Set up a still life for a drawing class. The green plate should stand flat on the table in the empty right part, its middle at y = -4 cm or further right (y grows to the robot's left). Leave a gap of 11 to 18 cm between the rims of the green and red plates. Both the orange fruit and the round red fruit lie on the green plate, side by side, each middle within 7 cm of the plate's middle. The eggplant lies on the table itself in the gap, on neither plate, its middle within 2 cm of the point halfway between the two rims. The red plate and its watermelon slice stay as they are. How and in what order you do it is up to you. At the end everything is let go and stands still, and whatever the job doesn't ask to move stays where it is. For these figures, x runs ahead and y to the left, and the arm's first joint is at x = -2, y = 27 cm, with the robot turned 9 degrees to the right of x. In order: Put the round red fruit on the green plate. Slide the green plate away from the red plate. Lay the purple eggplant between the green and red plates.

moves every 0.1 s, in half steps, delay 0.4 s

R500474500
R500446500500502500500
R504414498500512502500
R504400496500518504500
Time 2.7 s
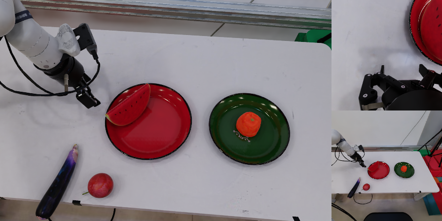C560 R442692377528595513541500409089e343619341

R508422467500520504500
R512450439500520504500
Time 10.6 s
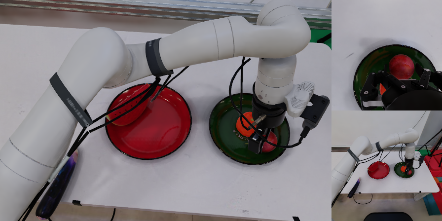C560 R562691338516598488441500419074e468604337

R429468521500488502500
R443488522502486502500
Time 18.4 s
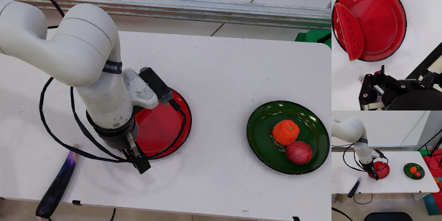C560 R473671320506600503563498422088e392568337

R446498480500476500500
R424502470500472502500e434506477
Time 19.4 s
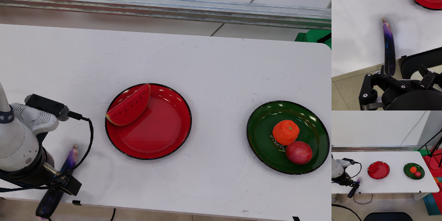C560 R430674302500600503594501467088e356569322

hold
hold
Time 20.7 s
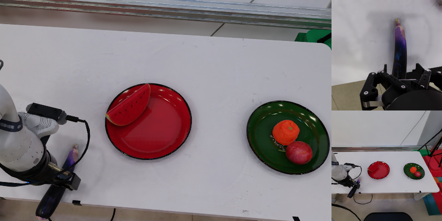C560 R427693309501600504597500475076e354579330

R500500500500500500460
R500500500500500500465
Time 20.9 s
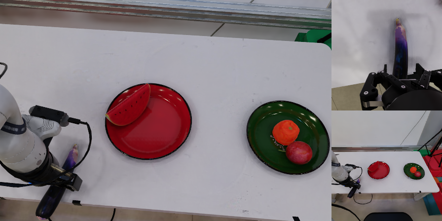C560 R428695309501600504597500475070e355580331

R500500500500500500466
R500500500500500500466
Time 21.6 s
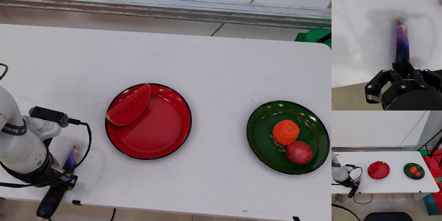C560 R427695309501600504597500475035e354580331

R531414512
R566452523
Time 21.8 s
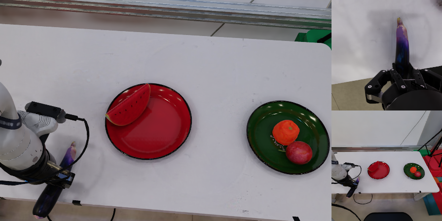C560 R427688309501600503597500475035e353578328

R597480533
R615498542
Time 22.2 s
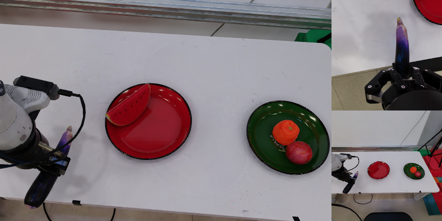C560 R432669311502600504597499476035e355571323

R628502545500498504490
R630502545
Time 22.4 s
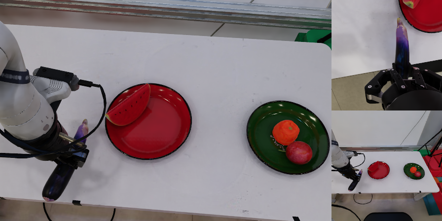C560 R443667314502600504597499476035e365567325

R630504545
R629506543
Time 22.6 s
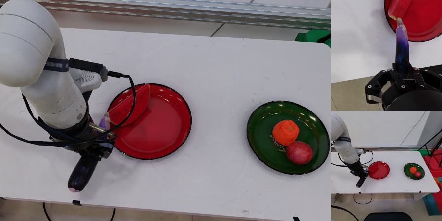C560 R456667319502600504597499476035e377563328

R629506543
R629504543
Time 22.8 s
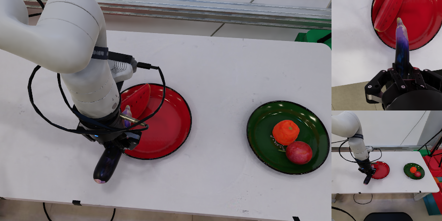C560 R469667324501600504597499477035e391561330

R629504543
R625506541
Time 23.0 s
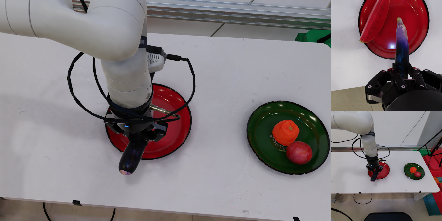C560 R483667329501600504597500477035e405561331

R576506524
R570506521
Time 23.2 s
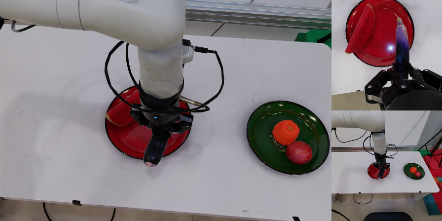C560 R493667333501600504597500477035e414562332

R553502518
R563528517
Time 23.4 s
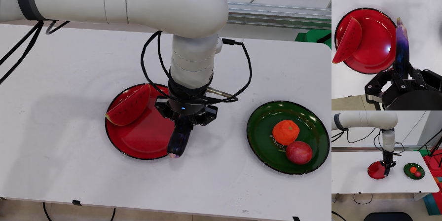C560 R506666338501600504597500477035e428564332

R568548519
R549566514
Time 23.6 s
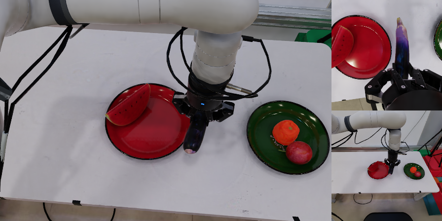C560 R517667341501600504597500477035e439568331

R522574502
R504544500
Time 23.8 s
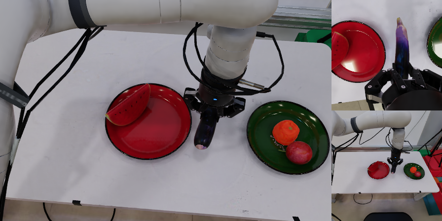C560 R523668344501600504597500477035e446570330

R500514500
hold
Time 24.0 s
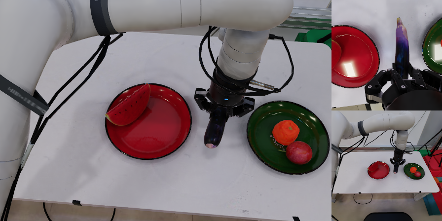C560 R530673346501600504597500477035e452575331

hold
R500522502
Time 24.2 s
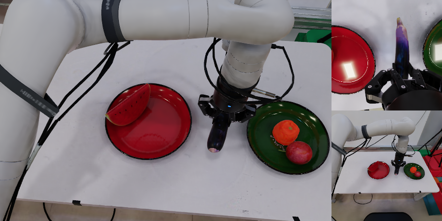C560 R531680346501600504597500477035e454577332

R500548502
R498564500
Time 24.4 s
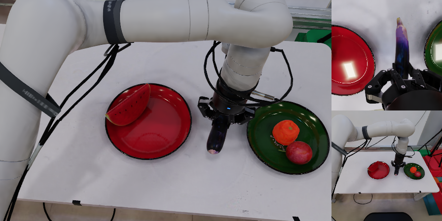C560 R531681346500600504597501477035e454578332

R498566500
R498548500
R498532500
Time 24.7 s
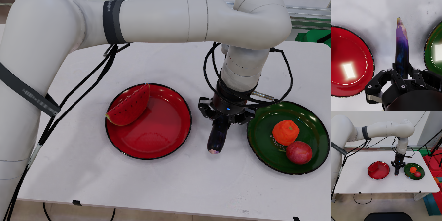C560 R532683346501600504597500477035e454579333

R500514500500498500528
R498506500500498500528
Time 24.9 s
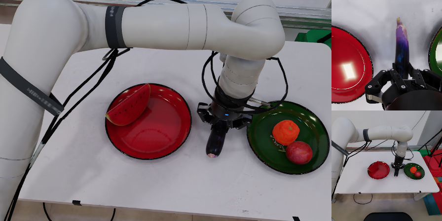C560 R532688346501600504597500477035e454581334

R498502500500500500523
R500502500500500500506
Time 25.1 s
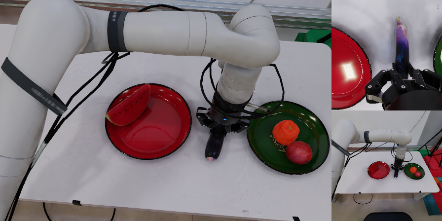C560 R531694346501600504597500477035e455583335

hold
hold
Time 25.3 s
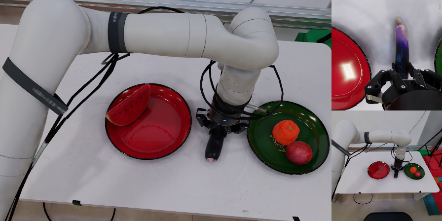C560 R531695346501600504597500477038e455583336

hold
R500474498
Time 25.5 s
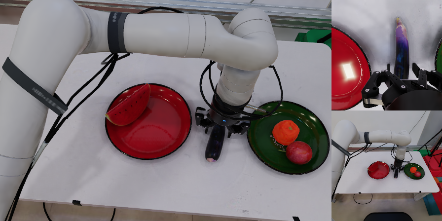C560 R531695346501600504597500477061e455583336

R500448498
R499414480
R493396464
R490394443500502498528
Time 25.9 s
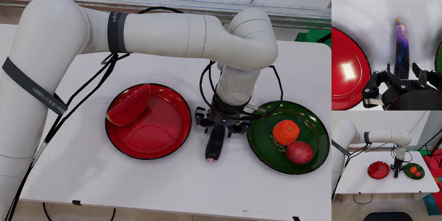C560 R531695346501600504597500477061e455583336

R487402429500500498528
R485422435500500500518
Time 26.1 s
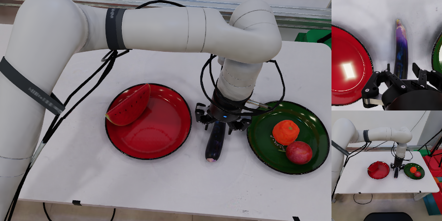C560 R531689346500600504597501478061e454580334

R488440451
R494470472
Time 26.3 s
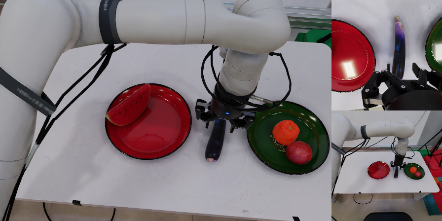C560 R530678341501600504597500478066e452575331

R499490490
hold
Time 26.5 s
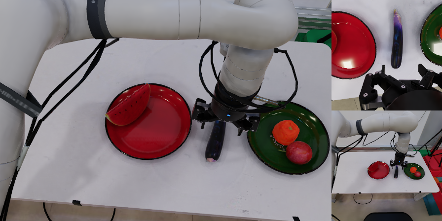C560 R528668334501600504598500478087e450569327

hold
hold
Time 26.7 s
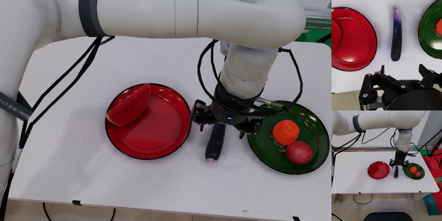C560 R527664331501600504598500478088e449566324

hold
hold
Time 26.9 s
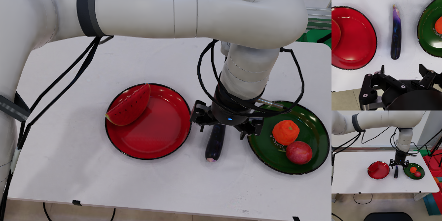C560 R527663330501600504597500478088e449565324

hold
hold
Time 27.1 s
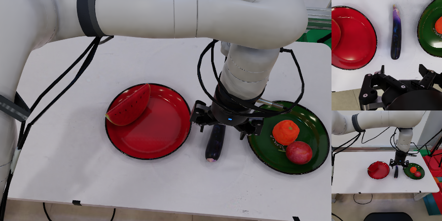C560 R527663330501600504597500478088e449565324

hold
hold
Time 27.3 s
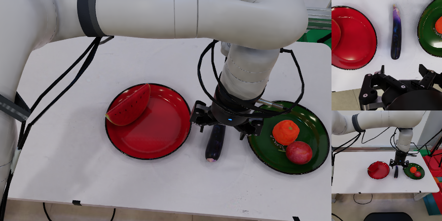C560 R527663330501600504597500478088e449565324

hold
hold
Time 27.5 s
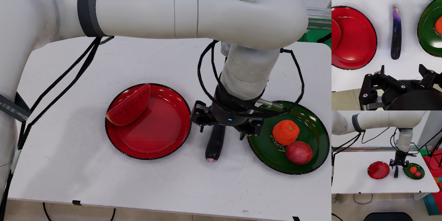C560 R527663330501600504597500478088e449566324

hold
hold
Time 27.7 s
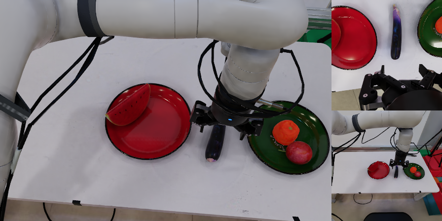C560 R527663330501600504597500478088e449566324

done
